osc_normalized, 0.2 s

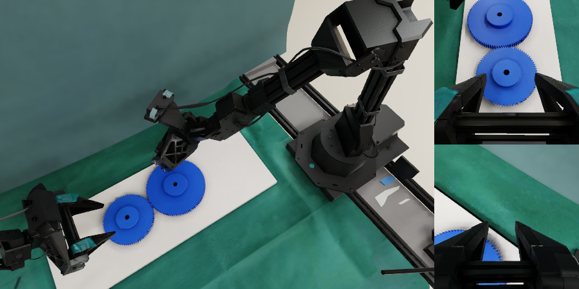R 243 -79 69, 52 48 -70, 59 -80 -11, 30. L 122 101 112, 0 -80 -60, -100 0 0, 56. Camera -116 -33 699, 40 -24 -88, -52 -86 0

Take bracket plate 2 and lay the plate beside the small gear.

[0.059, -0.206, -0.004, -0.040, 0.047, -0.211, -0.99, -0.001, -0.009, 0.010, -0.005, -0.001, -0.008, -1.00]
